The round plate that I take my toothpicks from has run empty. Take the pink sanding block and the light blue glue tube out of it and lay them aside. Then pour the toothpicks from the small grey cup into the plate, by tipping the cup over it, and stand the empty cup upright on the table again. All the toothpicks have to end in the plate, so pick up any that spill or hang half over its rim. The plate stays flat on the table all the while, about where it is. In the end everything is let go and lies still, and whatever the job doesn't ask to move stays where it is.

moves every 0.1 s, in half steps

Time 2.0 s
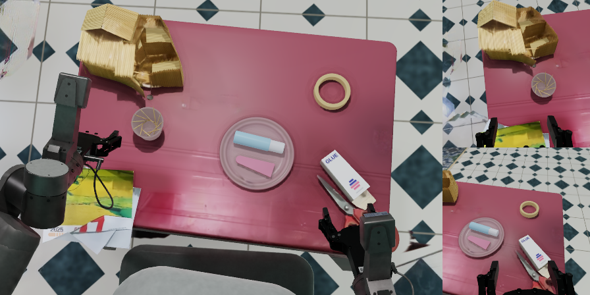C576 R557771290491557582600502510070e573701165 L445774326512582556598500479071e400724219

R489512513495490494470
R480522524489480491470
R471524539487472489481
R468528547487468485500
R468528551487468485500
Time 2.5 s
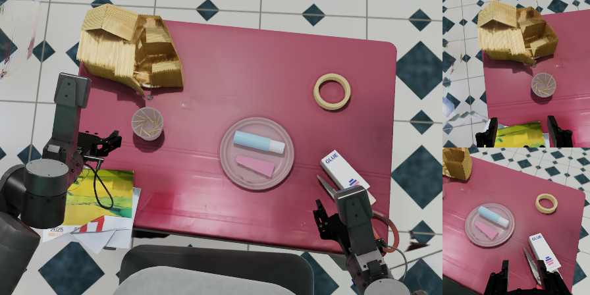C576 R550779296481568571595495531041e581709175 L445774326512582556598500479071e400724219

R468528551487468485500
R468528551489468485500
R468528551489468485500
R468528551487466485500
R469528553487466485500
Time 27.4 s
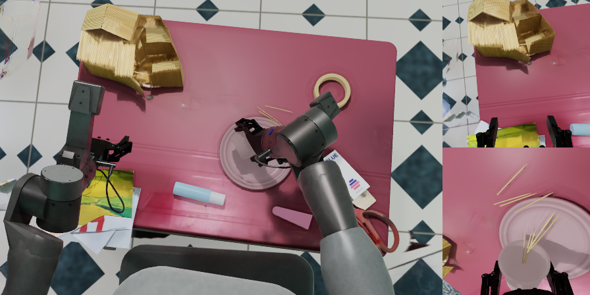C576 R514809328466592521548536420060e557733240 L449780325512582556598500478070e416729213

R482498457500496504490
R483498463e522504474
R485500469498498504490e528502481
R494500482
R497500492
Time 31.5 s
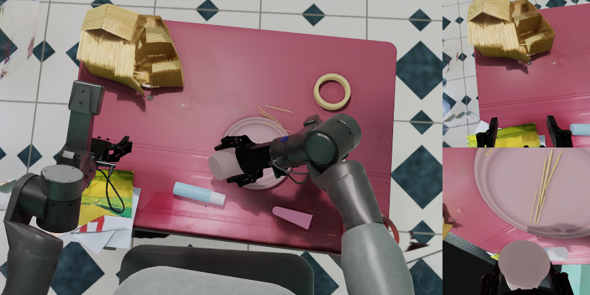C576 R503805318432573504536539415060e563732241 L449780325512582556598500478070e416729213

R489486511535484485490
R487480513546478480490
R487478517554474477490e531502469
R481478514556474477490e532500471
R485484515556474475490
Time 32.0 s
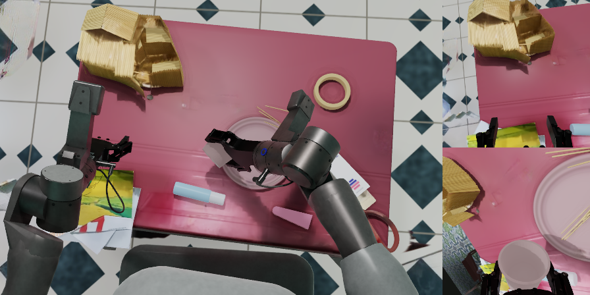C576 R500800324445578528560561449060e568733235 L449780325512582556598500478070e416729213

R479494516554472477490
R480504520554472477490
R480510520554474475490
R478510522554474475490
R478512524554474475490
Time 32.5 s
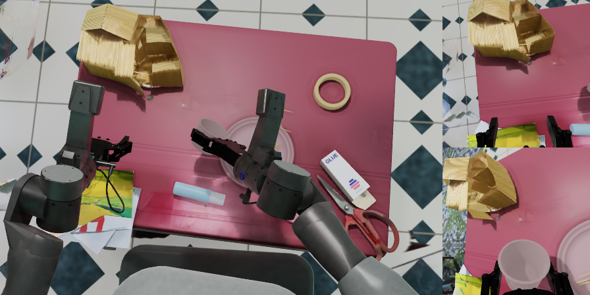C576 R495800331451568555581559498060e573732234 L449780325512582556598500478070e416729213

R482512526554474475490
R482512524554474475490
R482512526554474473490e483502518
R480514526552474475490e474502520
R480512526550476478490
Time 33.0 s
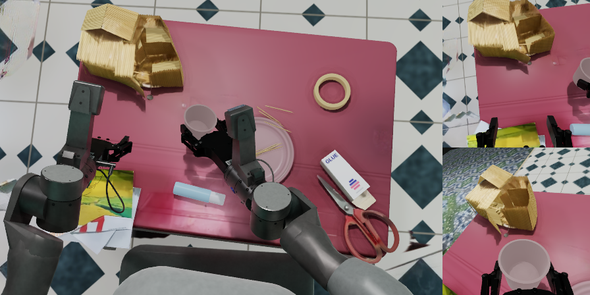C576 R490801339449545574586529542060e570732238 L449780325512582556598500478070e416729213

R486516523544480478490
R486516519538482481490
R491534513529486485490
R497552510523490488490
R501554506513494491490
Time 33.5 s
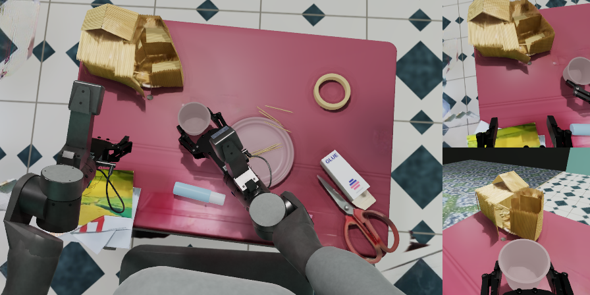C576 R488809342444529578582504557060e557731247 L449780325512582556598500478070e416729213

R498546504507496493490
R500528504504498496490
R503516506
R503504506
R501500506
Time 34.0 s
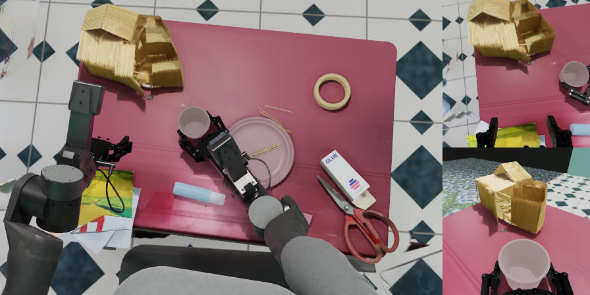C576 R487814342444528578581500559060e542727253 L449780325512582556598500478070e416729213

R500500504
R502500504
R502498504
hold
hold
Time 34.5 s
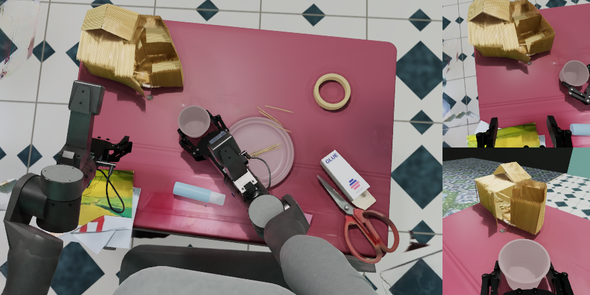C576 R488814342444528578581500559060e541727254 L449780325512582556598500478070e416729213

hold
hold
hold
R500500500500500500514
R500500500500500500511
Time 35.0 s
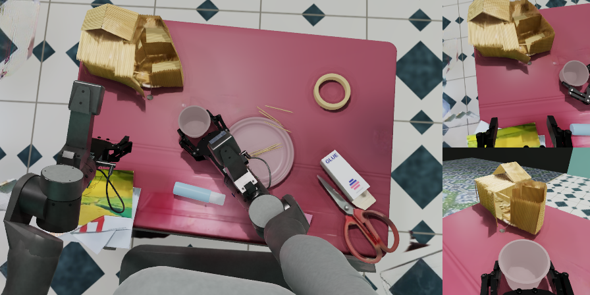C576 R488814342444528578581500559065e541727254 L449780325512582556598500478070e416729213

R500500500500500500508
hold
hold
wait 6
R520490472
R539480444
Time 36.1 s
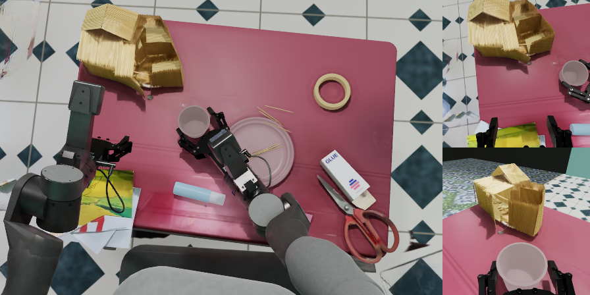C576 R489813342444528578582500558069e549728251 L449780325512582556598500478070e416729213

R566474426493492491500e697524406
R576470427484486483500e686494423
R575464467480480474460e656470466
R568470502477478470460
R560468525477478470460
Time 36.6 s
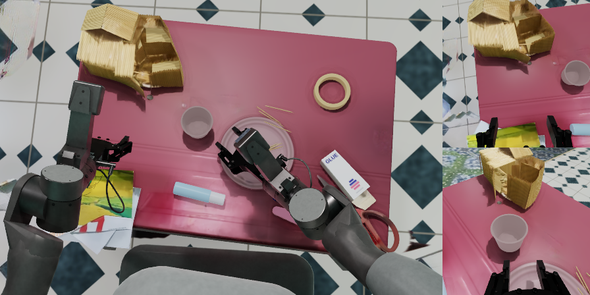C576 R506809333443553562572496570032e584726242 L449780325512582556598500478070e416729213

R561468531479478468471
R559476535479478468483
R555486537477478468494
R552500544479478466500
R553510550479478466500
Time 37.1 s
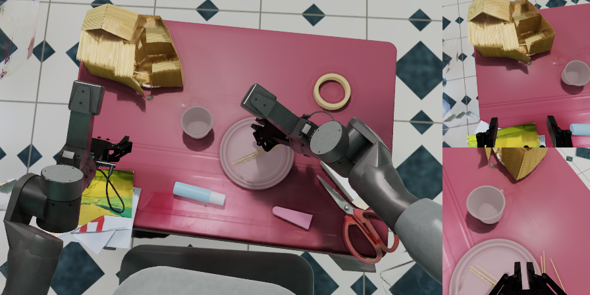C576 R521808340453581535554495584008e590715257 L449780325512582556598500478070e416729213

R549516552477480466500
R549516554479480466500
R540514547481482472500
R538512541486486475500
R527508528490490483500
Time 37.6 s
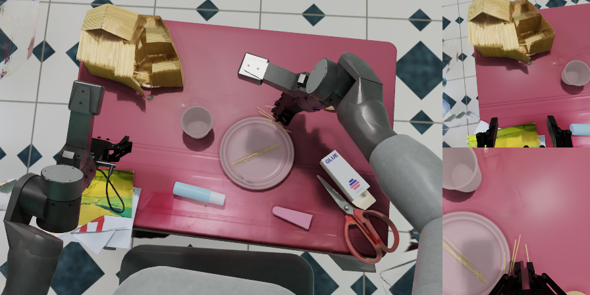C576 R531813349471595512539500592008e576708276 L449780325512582556598500478070e416729213

R516506519493494489500
R509504509497498494500
R505500506
hold
hold
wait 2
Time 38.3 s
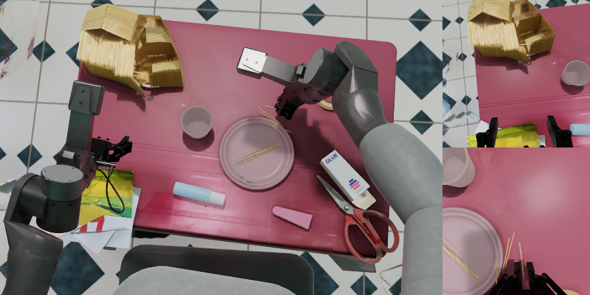C576 R532813351474596510537500593008e570707279 L449780325512582556598500478070e416729213

hold
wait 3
R496516500
R494530503
R492532499
R493528495
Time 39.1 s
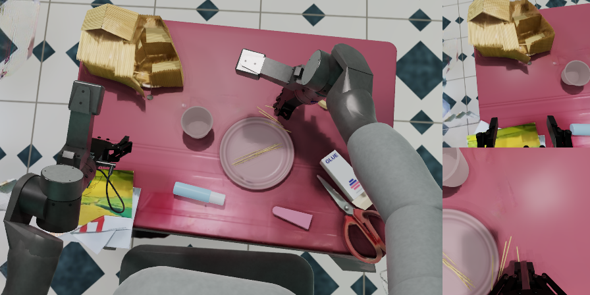C576 R532817353474596511537499593008e563707280 L449780325512582556598500478070e416729213

R495520494
R497516492
R499510494
R499508494e478500502
R499504494e486500501
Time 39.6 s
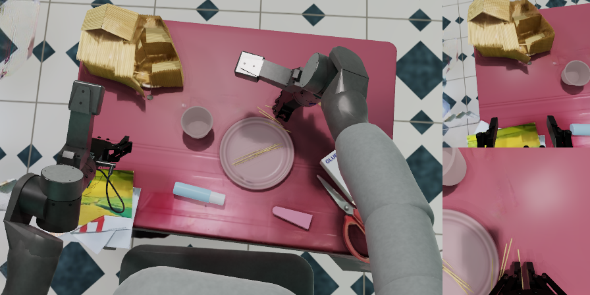C576 R531820352474596511537500593008e557708280 L449780325512582556598500478070e416729213

R498502496
Re490500501
hold
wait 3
R500502498
Re480498502
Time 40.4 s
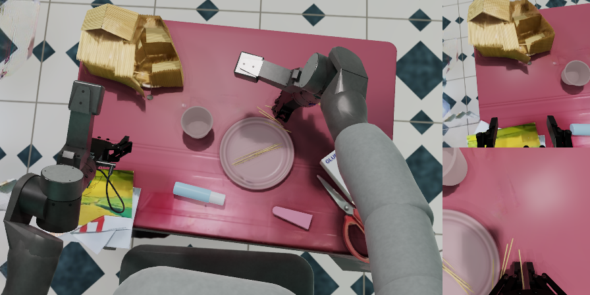C576 R531820352474596510537500593008e556708280 L449780325512582556598500478070e416729213

R500504498e478498502
Re474498502
Re476498502
Re476498502
Re474496502
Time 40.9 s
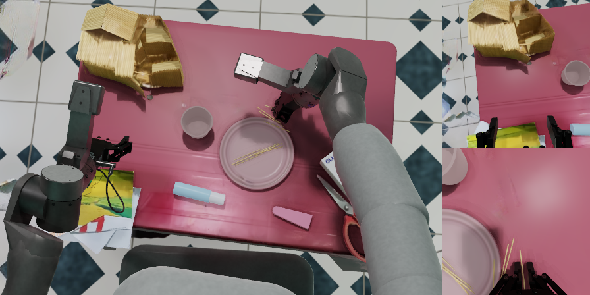C576 R531820352474596510537500593008e555708280 L449780325512582556598500478070e416729213

R500502500e472496502
Re472498502
Re476498502
R500500500
hold
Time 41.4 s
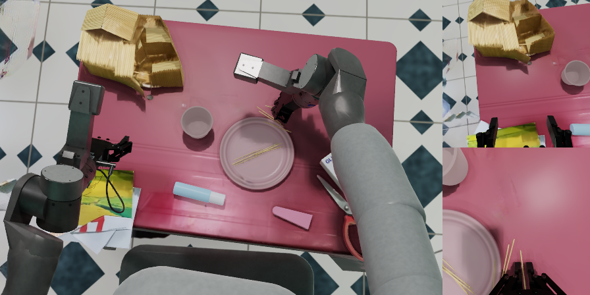C576 R531820352474596510537500593007e554707280 L449780325512582556598500478070e416729213

hold
hold
hold
R500502500500500500493
R500502500500500500493
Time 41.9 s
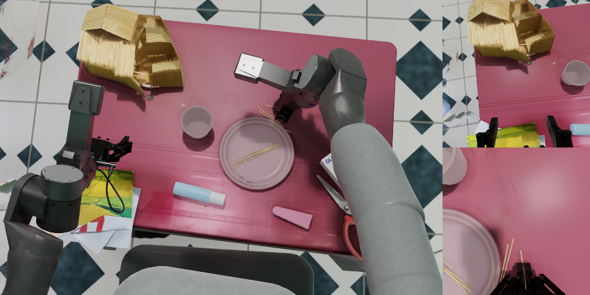C576 R531821352474596511537500593001e554707280 L449780325512582556598500478070e416729213

hold
hold
hold
hold
hold
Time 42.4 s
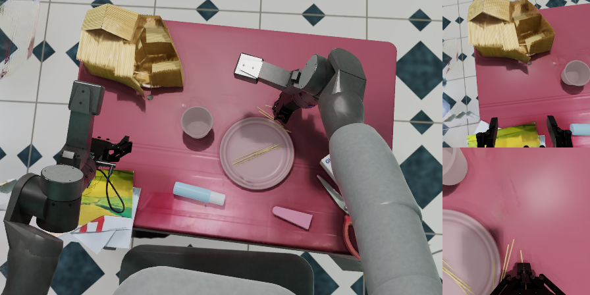C576 R531821352474596510537500593001e554707280 L449780325512582556598500478070e416729213

hold
hold
hold
R498480498
R495460494
R478460476e607496485
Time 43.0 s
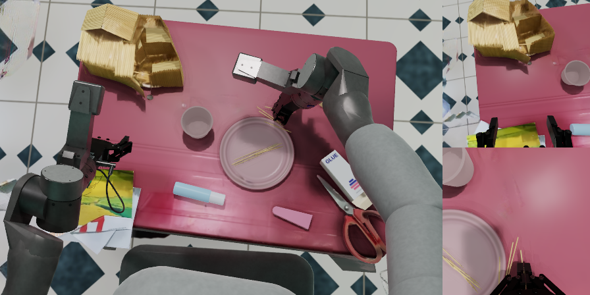C576 R530817350475596510538500592001e565707279 L449780325512582556598500478070e416729213

R456474462
R443492445
R447498440
R449502444
R449502446
